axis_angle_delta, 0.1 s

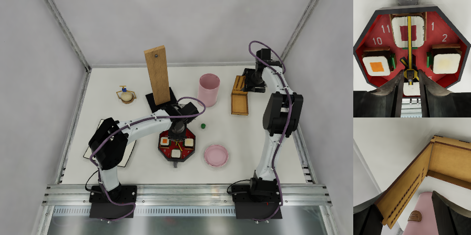R 522 -315 109, 39 -4 -92, -92 9 -39, 61. L 232 28 84, 27 -1 -96, -12 -99 -2, 21. Camera -160 2 970, 49 3 -87, 0 -100 -3

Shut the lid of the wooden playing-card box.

right position: -1.2 0.2 2.6; rotation: -0.09 -1.00 0.00 5.6; gripper: 6.2
left position: 0.0 0.0 0.0; rotation: -0.02 0.03 1.00 0.1; gripper: 0.0
